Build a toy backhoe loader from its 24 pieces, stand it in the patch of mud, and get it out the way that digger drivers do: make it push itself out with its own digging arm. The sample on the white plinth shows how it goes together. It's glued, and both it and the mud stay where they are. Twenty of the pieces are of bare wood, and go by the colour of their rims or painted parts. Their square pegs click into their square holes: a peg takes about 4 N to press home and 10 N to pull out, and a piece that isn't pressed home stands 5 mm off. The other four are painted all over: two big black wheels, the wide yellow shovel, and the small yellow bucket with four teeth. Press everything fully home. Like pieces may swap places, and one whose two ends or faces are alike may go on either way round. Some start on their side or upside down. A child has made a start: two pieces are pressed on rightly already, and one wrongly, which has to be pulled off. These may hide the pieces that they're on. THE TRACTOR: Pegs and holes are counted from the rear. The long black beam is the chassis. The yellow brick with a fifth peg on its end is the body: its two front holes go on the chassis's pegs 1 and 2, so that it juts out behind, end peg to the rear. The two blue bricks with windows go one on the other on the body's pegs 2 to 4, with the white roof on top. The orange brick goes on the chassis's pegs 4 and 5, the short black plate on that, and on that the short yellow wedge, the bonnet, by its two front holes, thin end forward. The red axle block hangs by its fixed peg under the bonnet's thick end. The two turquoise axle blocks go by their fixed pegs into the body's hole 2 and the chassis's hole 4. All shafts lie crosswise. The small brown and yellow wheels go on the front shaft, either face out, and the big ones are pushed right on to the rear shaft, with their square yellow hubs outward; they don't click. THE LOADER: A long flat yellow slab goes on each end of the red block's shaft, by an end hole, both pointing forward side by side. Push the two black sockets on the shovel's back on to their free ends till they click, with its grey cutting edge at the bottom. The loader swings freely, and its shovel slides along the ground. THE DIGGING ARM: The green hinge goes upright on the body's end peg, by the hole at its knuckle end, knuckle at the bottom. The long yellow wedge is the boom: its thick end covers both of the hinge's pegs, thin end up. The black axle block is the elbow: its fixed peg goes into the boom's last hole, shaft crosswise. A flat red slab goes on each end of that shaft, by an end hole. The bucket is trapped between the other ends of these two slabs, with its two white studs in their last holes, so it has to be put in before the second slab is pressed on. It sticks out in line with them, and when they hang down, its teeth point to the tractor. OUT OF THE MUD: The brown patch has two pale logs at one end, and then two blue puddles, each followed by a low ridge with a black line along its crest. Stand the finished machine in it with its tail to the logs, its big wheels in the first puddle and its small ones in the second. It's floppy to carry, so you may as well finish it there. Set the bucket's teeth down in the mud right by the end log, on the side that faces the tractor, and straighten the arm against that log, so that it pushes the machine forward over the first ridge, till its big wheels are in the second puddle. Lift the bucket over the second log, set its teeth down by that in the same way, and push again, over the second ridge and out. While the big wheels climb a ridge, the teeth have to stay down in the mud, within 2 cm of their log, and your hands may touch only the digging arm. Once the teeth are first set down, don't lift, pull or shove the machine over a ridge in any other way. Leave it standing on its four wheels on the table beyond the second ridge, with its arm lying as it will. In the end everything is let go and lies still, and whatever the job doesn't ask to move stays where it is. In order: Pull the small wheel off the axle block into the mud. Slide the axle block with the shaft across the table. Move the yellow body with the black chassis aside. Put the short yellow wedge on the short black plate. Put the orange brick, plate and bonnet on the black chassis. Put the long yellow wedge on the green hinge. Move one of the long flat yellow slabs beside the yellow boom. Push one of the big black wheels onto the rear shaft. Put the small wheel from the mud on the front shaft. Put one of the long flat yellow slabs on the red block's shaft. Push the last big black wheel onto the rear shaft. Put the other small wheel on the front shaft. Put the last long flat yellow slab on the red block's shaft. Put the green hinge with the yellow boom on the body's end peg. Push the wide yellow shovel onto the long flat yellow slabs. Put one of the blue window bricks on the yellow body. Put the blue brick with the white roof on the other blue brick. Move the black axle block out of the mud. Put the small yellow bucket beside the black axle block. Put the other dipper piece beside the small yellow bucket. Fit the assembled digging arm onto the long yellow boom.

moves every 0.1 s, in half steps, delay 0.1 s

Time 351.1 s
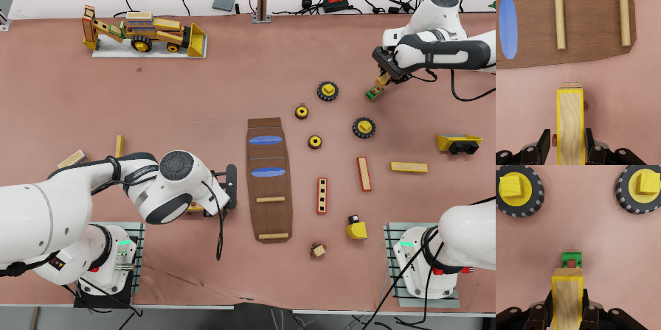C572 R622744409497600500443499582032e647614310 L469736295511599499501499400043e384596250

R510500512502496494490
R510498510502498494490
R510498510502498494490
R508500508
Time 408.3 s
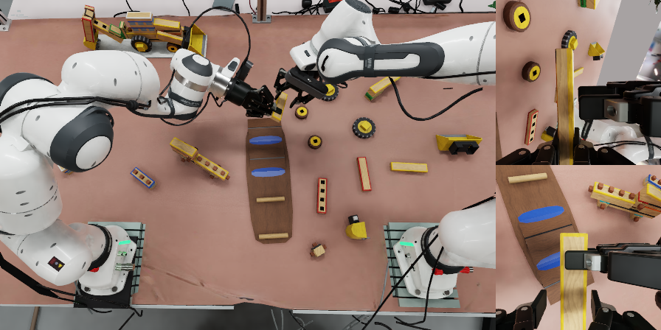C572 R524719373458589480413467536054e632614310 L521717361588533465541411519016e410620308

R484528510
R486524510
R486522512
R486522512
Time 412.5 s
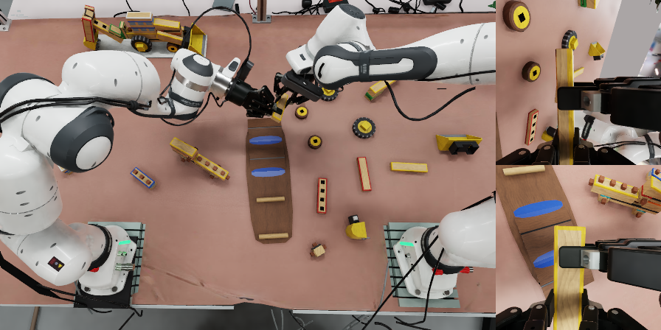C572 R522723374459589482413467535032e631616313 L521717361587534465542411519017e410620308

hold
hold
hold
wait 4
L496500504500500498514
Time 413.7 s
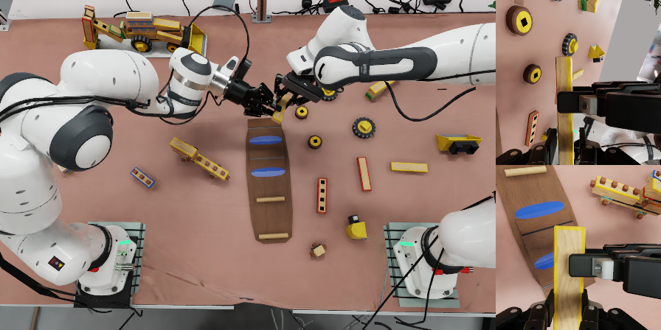C572 R523724373458589481412466535031e632616313 L519717363588534467542411520029e410620308

R496492508 L492492490
R496492508 L470484496
R496494506 L450476505
R496496506 L436470509
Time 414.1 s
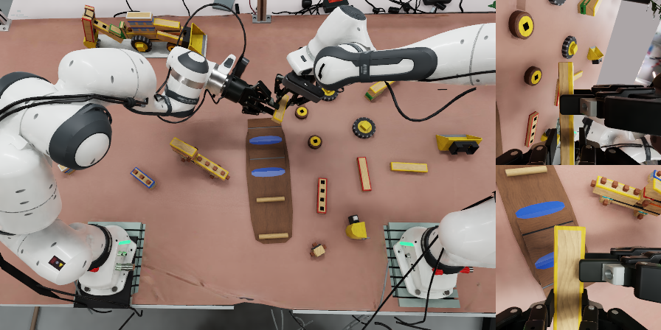C572 R523723373459589481412466535031e632616313 L518717365588533467541411521029e409620309

R496498504 L430466507
R510498510498504498490 L448472493
R526498518500506496490 L470480480
R552498531500510492490 L486488468
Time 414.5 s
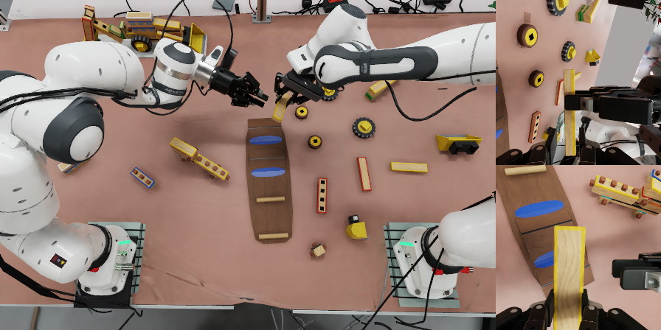C572 R523723374458589482413466535031e632616312 L509714371589532467540411520029e405619310

R574498541500514490490 L496494464500506502500
R568496535500512490490 L496496466500506502500
R572498533502514490490 L498494466500506502500
R576500531502514488490 L498494472
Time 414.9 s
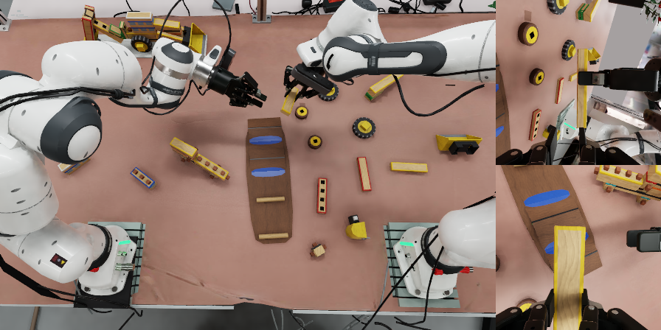C572 R531722379460590484413469538031e634615311 L508713370589532467540411520029e405618309

R584502531502516486490 L498494480
R572506521502512488490 L498496490
R576508521502514488490
R582512521502514488490 L498502504
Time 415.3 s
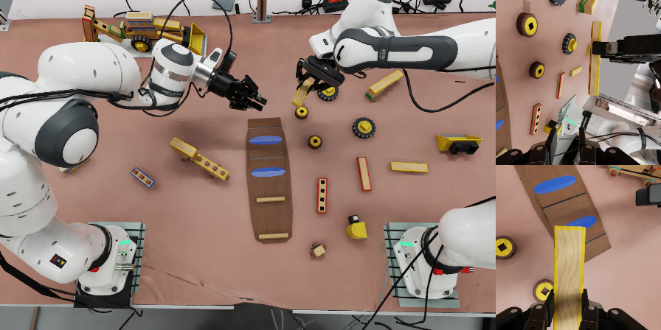C572 R542721386463592487415472544031e636613309 L508712366588533465541411519029e404616307

R592514523502516486490 L500504506
R578514517502512488490 L500504506
R580516515502512486490 L500504506
R584518513502514486490 L500504506
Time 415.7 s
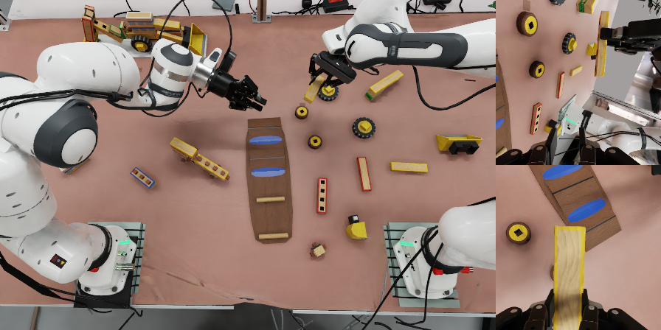C572 R553722390466593490416475549031e638611307 L508712366588533465541411519029e404616307

R594520517502514484490 L500504506
R580516513502512486490 L502504506
R584518511502512486490 L502504504
R588520509502512484490 L502504504
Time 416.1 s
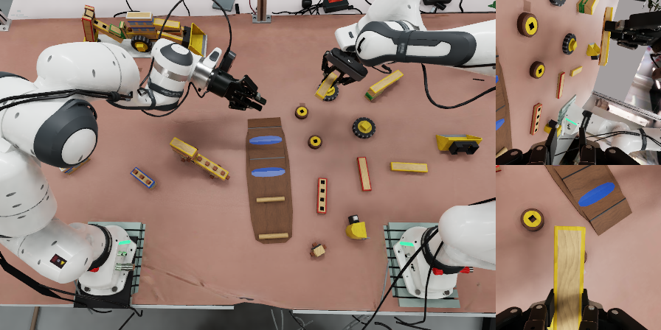C572 R564723394469595492419478554031e639610305 L507712366588533465541411519029e404616307

R598524511502514482490 L502504504
R582522507502512484490 L502504504
R586524507504512484490 L502504504
R590524505504512482490 L502502504
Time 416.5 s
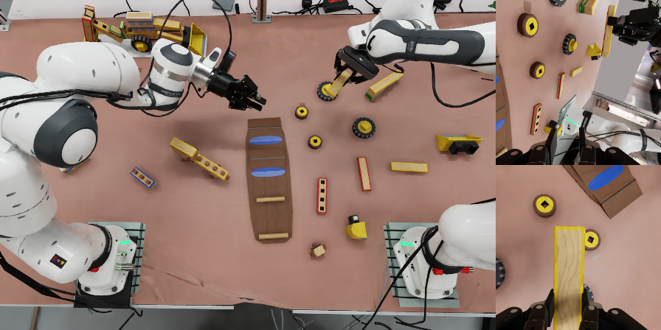C572 R574725396471596493421481559031e641609304 L507712366588533465541411519029e404616307

R602528507504514482490 L502502504
R584524505504510484490 L502502502
R586526505504512484490 L502502502
R588528503506512484490 L504502502
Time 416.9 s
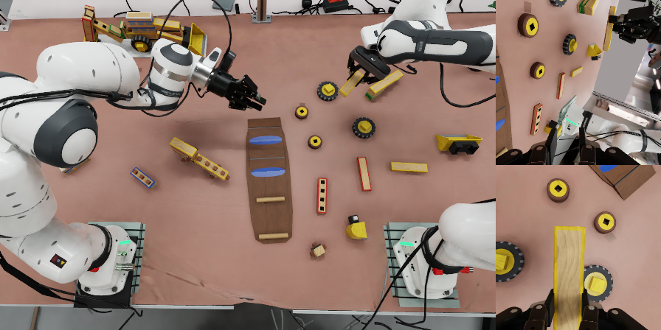C572 R588728397476597494425485564031e643608302 L507712366588533465541411519029e404616307

R598532503506514482490 L504502502
R580528501506510484490
R582530497504510484490
R586530497504512484490
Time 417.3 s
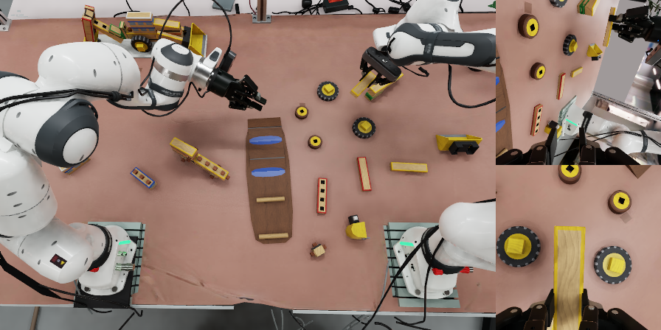C572 R598730398479598496428488568031e644607301 L508713367588533465541411519029e404616308

R596534495506514482490
R580530495506512484490
R580532491506510484490
R582532489504512484490
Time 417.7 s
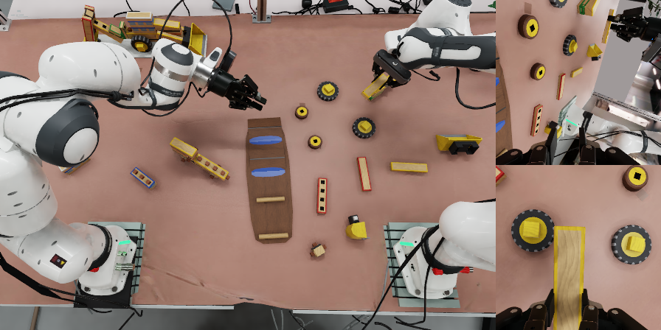C572 R610734398483599497432491572031e646607300 L508713367588533465541411519029e404617308

R592536487504512484490
R576530489504510486490
R578534487504510486490
R580536483504512486490
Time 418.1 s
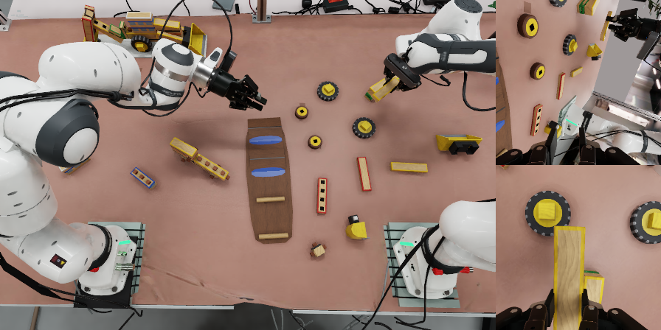C572 R623738397487599498437493577031e647607299 L508713367588533465541411519029e405617308

R588540479504512484490
R572534481504510486490
R572538479504510486490
R572542477504510486490
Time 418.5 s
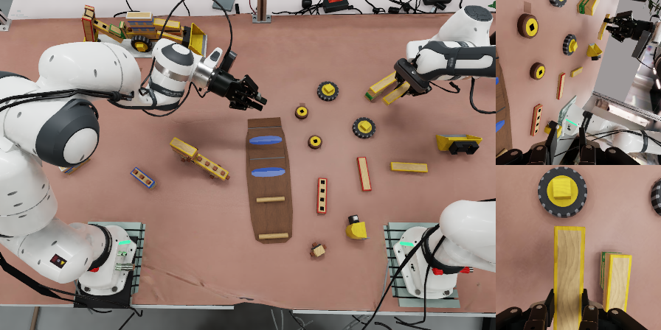C572 R634742395491600499442496581031e649607299 L508713367588533465541411519029e405617308

R578548473504512486490
R564542477502508488490
R562548477502508488490
R558554479502508490490
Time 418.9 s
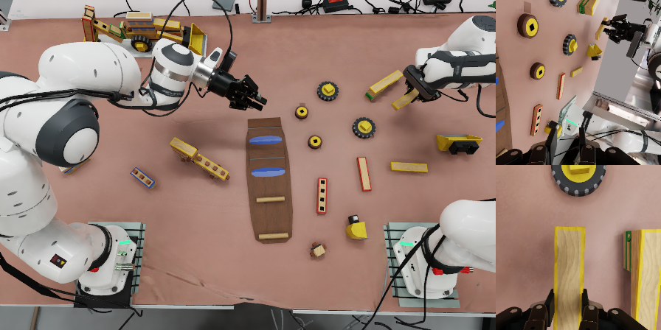C572 R644747392495600499446498584031e651607299 L508713367588533465541411519029e405617308

R554558481502508490490
R538554484502506492490
R526556490502504494490
R514556494
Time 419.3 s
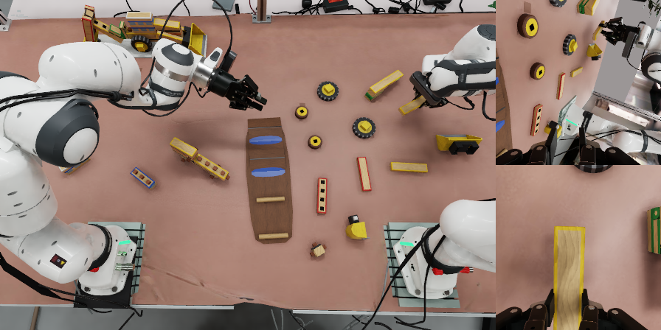C572 R654752388498600499451500587031e653608300 L508713367588533465541411519029e405617308

R510556496
R506554498
R502544500
R498540500
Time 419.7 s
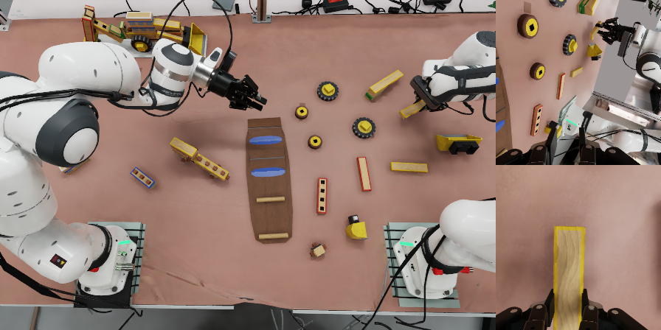C572 R656757387499600499453500588031e655610302 L508713367588533465541411519029e404617308

R496538502
R496538504
R494538504
R494538504
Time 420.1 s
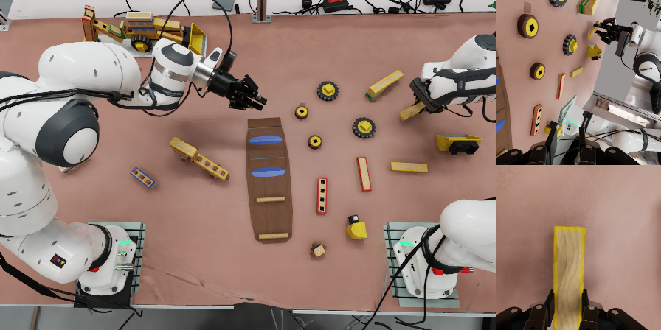C572 R657759387499600499453500588031e656611303 L508713367588533465541411519029e404617308

R492538504
R492534504
R492530506
R492526506
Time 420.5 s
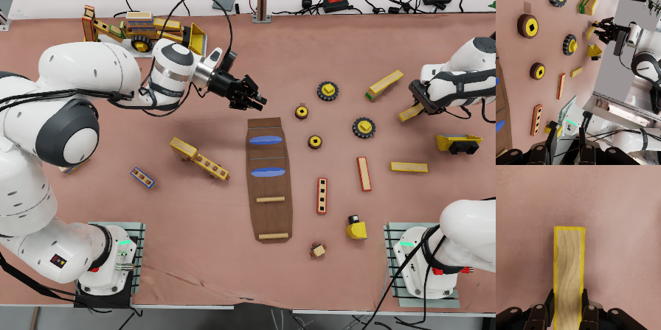C572 R657761387499600499453500588031e657612305 L508713367588533465541411519029e404617308

R492522506
R492522506
R492522506
R492520506
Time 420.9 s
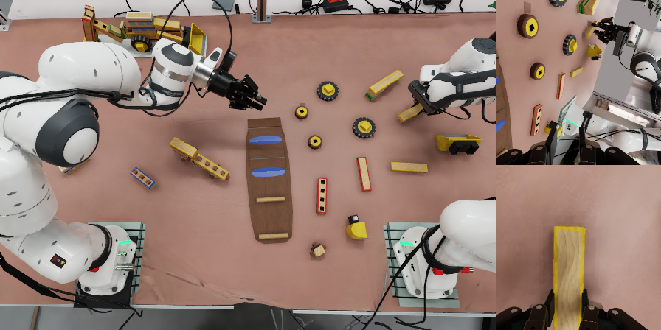C572 R657762387499600500453500588031e657612305 L508713367588533465541411519029e404617308

R494516504
R498508504
R502502504
R504496504
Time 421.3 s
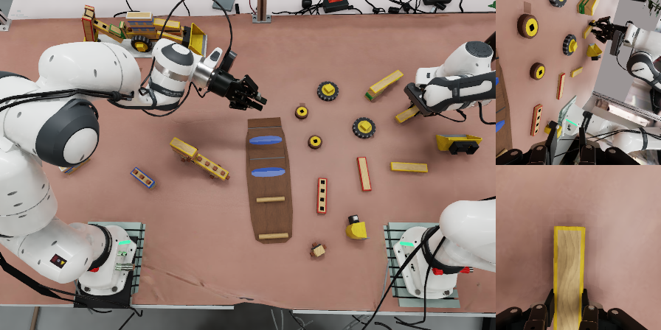C572 R656765387500600500451500587031e657614307 L508713367588533465541411519029e404617308

R502496502
R502496500
R500498496
R500498496
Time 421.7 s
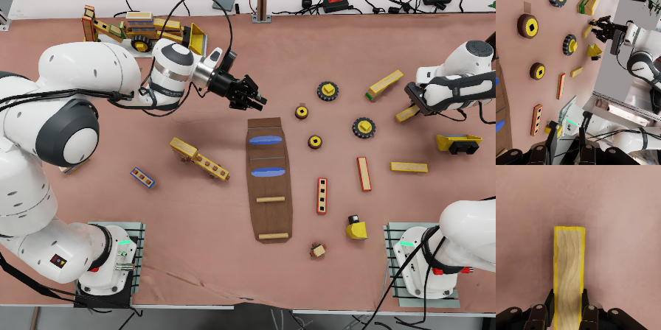C572 R656764388500600500451500587031e657614307 L508713367588533465541411519029e404617308

R500498496
R500498496
R500498496
R500498496
R500498496
R500498496
R500498496
R500498496
R500498496
R500498496
R500500496
R500502498
hold
R500504498
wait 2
R500500498500502500514
R500498500500502500512
R500498500500502500512
R500498500500500500507
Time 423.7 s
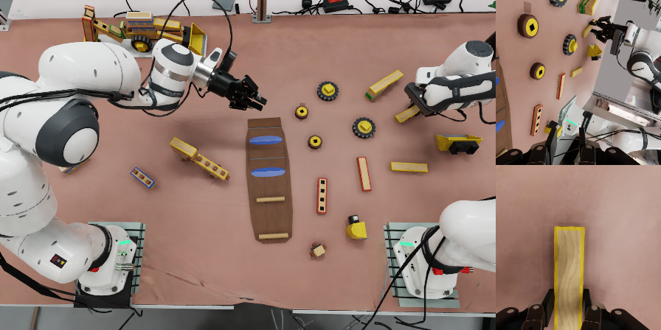C572 R656765388500600500452500588040e657614307 L508713367588533465541411519029e404617308

R500488500
R500480500
R500458500
R500440500
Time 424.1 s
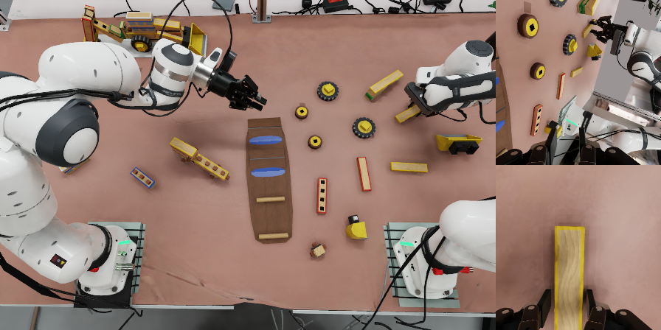C572 R656764388501600500452500588044e657613306 L508713367588533465541411519029e404617308

R498428498
R498426496
R496446494 L494502496500496506500
R494468492 L490504492502492510500
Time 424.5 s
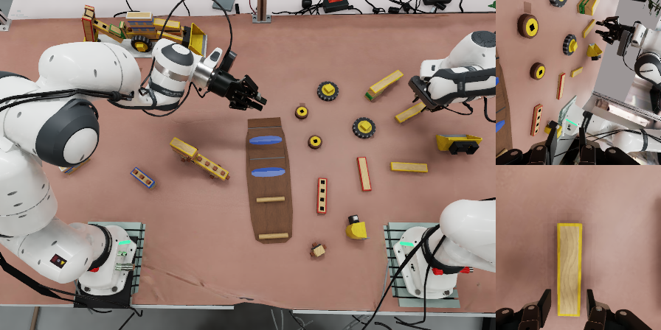C572 R657755389503600500452501588044e655610302 L508713367588533465541411519029e404616307

R492486492 L480508486502486518500
R490498492500498506500 L474510478504482526500
R492500494500500506500 L468512468502474534524
R494498498 L462514460502470540524
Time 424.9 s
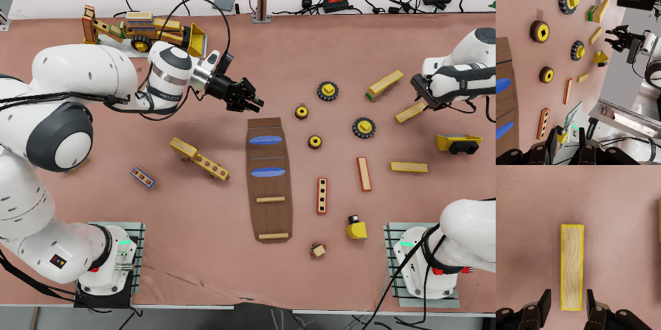C572 R657753388503600500452501588044e654608300 L506715366587538469545413519029e403614305

R496496500 L456514454502466544523
R498494502 L452512452502466544511
R498496502 L448512451504466544500
L448514453504466544500
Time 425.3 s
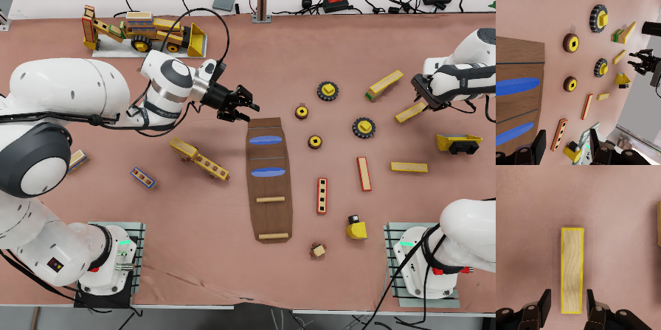C572 R656753387501600500452501588044e654608300 L501718362581556484558423525053e401606294

L448514455504468544500
L450514458502468544500
L452512462504466542500
L452512464504466540500
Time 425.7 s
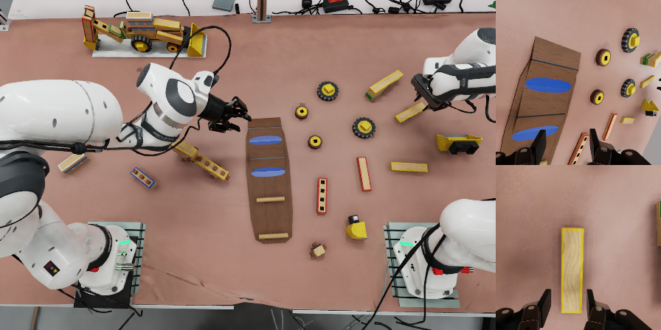C572 R656752387501600500452500588044e654608299 L492723354566575499571439535053e397601282

L454510464506466540500
L456510462506466540500
L462506466506468534500
L472500474504474524500
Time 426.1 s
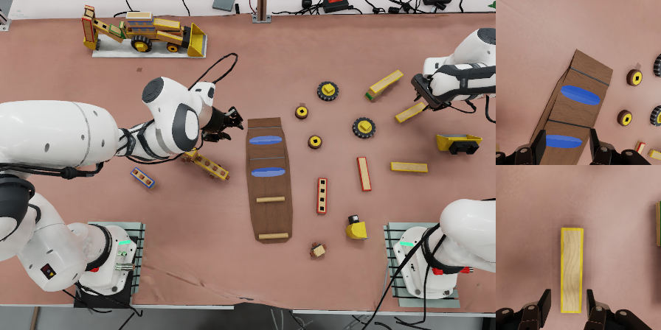C572 R656752387501600500452500588044e654608299 L485727349546588510577455545053e395599276

L474500476504476522500
L480496484504480516500
L478498484504478518500
L482496488504480514500
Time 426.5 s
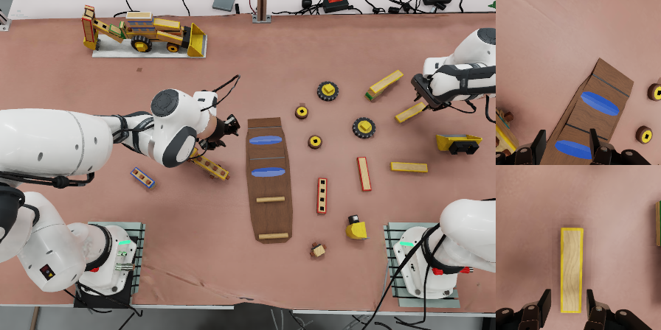C572 R656752387501600500452500588044e654608299 L481729345533593515578464552053e393598274

L474500484504476522500
L464502478504472530500
L456504476506466536500
L456502476508464538500
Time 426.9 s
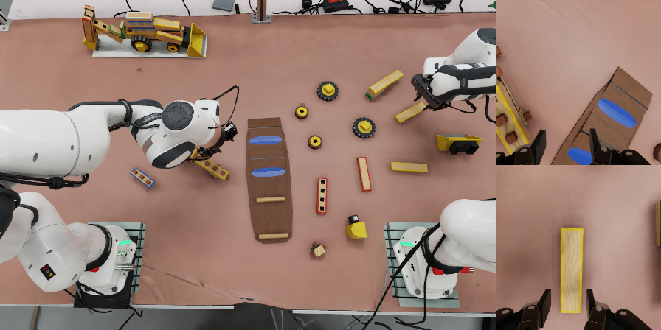C572 R656752387501600500452500588044e654608299 L477732341520596520576472558053e392597273

L462500478510464538500
L466500480510464538500
L470500484512466538500
L486498494510474528500
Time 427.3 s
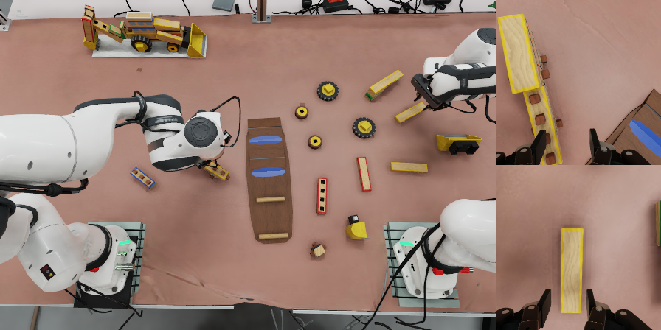C572 R656752387501600500452500588044e654608299 L466735334493597523569488572053e391597271

L494502498510478524500
L498508500508480522500
L498512502508480522500
L508512506506484516500
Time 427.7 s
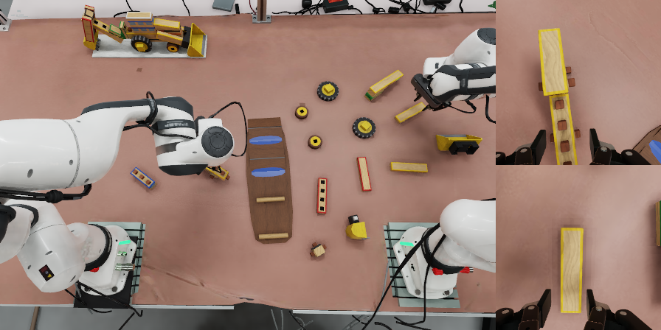C572 R656752387501600500452500588044e654608299 L461734330478595524562495578053e393597271

L514512508508486514500
L512512510508488514500
L510510508508486514500
L516508510508490510500
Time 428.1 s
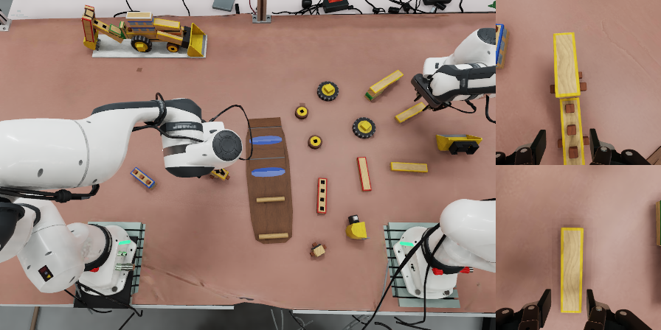C572 R656752387501600500452500588044e654608299 L459736328470593523558499581053e395598272

L516506510508490510500
L516506510508490510500
L516506512508492510500
L518506512508492508500
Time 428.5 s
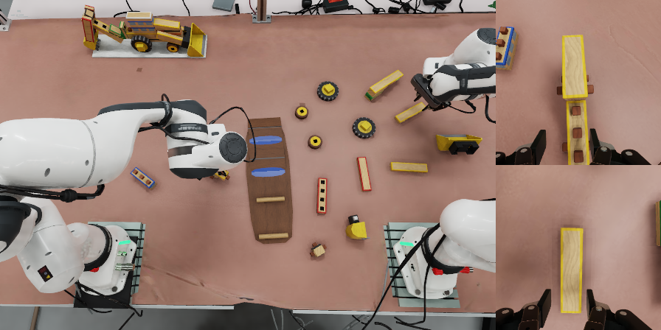C572 R656752387501600500452500588044e653608299 L458737327466591522555501583053e397599273

L520506514508494506500
L522504516508494504500
L522502516508496504500
L522502516506496504500
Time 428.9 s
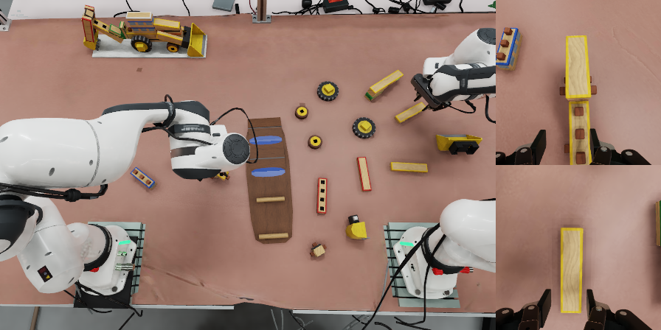C572 R656752387501600500452500588044e653608299 L457737327463590522554502584053e398599273

L522502516506496504500
L522502514506498502500
L516504510
L506504506
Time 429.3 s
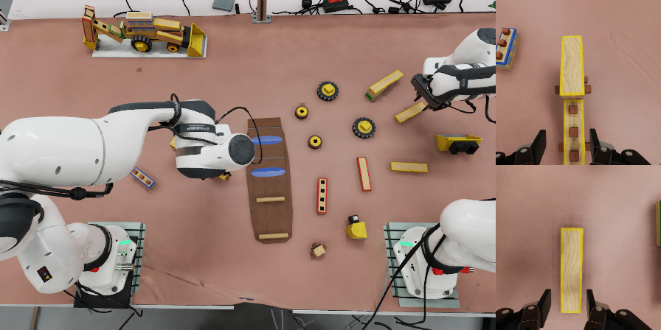C572 R656752387501600500452500588044e653608299 L459737328462589523553500585053e400600274

L498502504
L494498504
L494494502
L496494500
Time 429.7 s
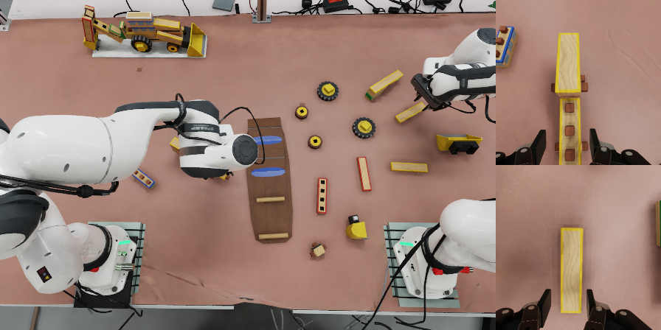C572 R656752387501600500452500588044e653608299 L460738329461589524552500585053e402601275

L498494498
L498494498
L498494498
L498494498
L498494498
L498494498
L496494498
L496496498
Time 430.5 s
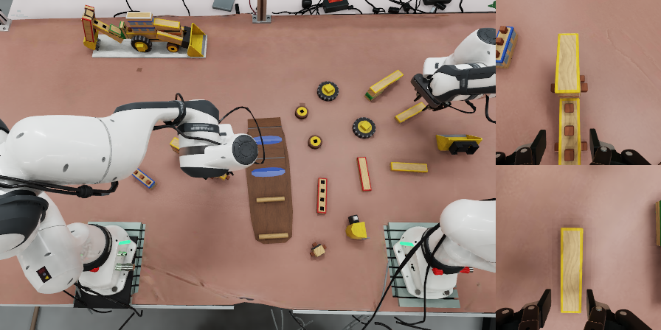C572 R656752387501600500452500588044e653608299 L460738329461589524553500585053e402601275

L494498498
L494502498
L496502498
hold
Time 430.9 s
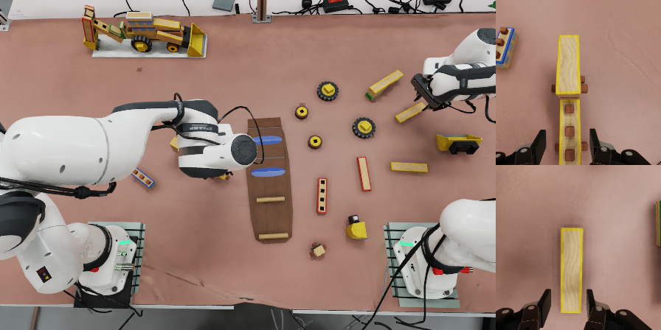C572 R656752387501600500452500588044e653608299 L460737329461589524553500585053e401600275

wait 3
L498508502
L496516504
L488534510
L484550514
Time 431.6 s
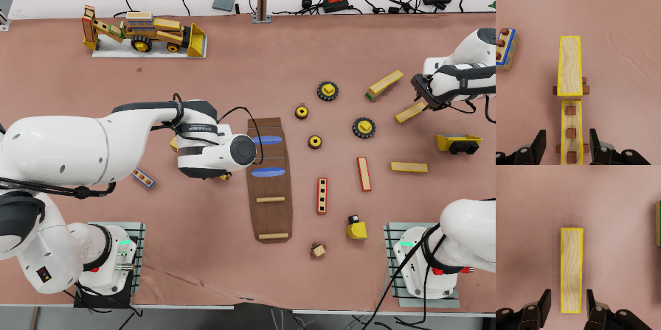C572 R656752387501600500452500588044e653608299 L459738329461589524553500585053e401600275

L482564518500498500500
L482574518
L486578518
L490576518500494500500
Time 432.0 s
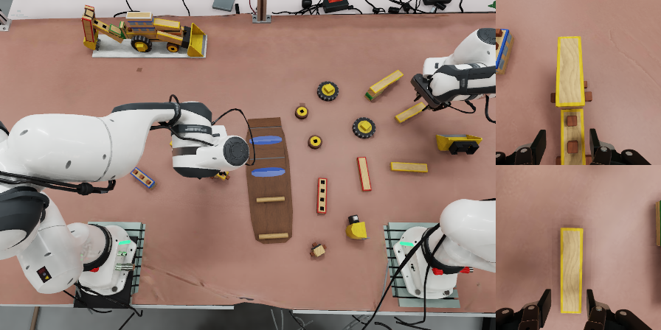C572 R656752387501600500452500588044e654608299 L455743331462589525554500584053e402601276

L492568516500494500500
L496558514500494500500
L498550512500494498500
L500544510502494498500
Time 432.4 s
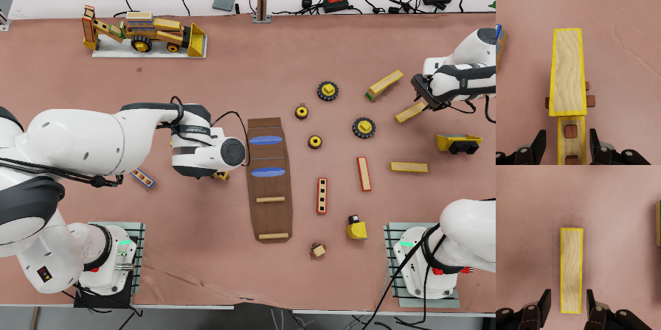C572 R656752387501600500452500588044e654608299 L452750332461589524554501584053e405603280

L500540510502494498500
L500538508502494498500
L500540508502494498500
L500538508502494500500
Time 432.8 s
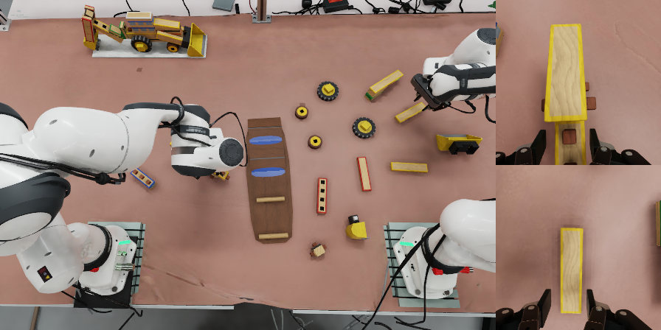C572 R656752387501600500452500588044e654608299 L452752333462589524554500584053e406604281

L500536508500494500500
L502532506500494500500
L506528506500494498500
L506526506502494498500
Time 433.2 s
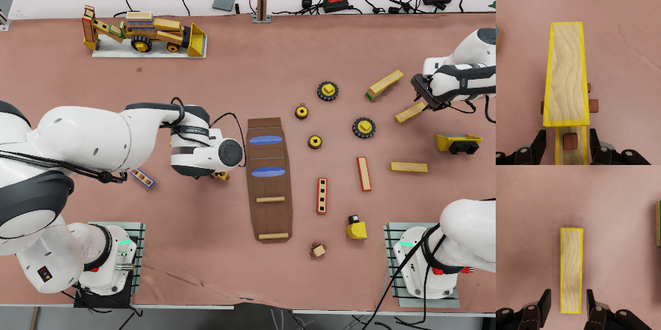C572 R656752387501600500452500588044e654608299 L451754333461589524554501584053e407604282

L508524506502494498500
L506524506
L506524504
L506518504
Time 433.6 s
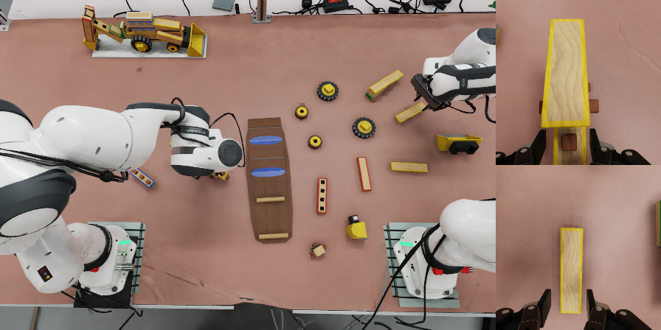C572 R656752387501600500452500588044e654608299 L451755334461589524553500585053e407605282

L508510504
L508502504
L508496502
L504494500
